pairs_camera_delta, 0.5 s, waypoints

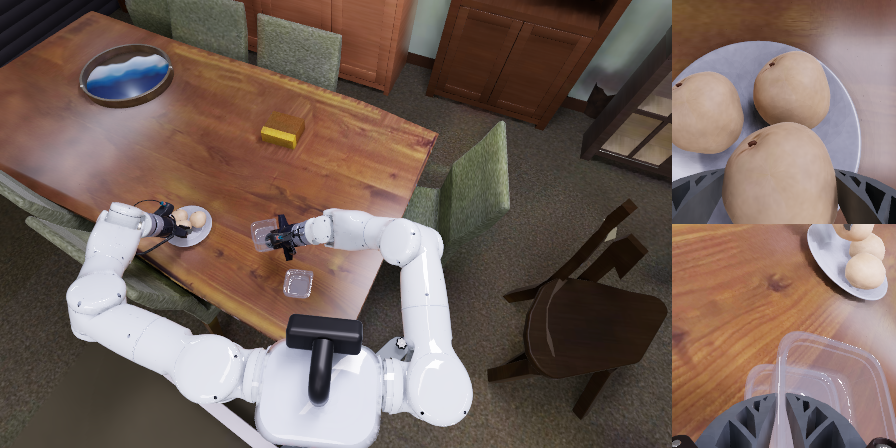R -230 59 1255, -76 17 63, -19 -98 4, 3. L -536 12 1295, 16 4 99, 94 31 -17, 53. Camera 1208, 1 -51 -86

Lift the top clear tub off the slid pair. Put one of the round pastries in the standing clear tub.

R: position x=+38 y=-20 z=-29 rotation rx=-32.5 ry=-9.2 rz=+15.2 grip=-3 | L: position x=+115 y=-2 z=-60 rotation rx=+0.4 ry=+3.7 rz=+5.4 grip=-1
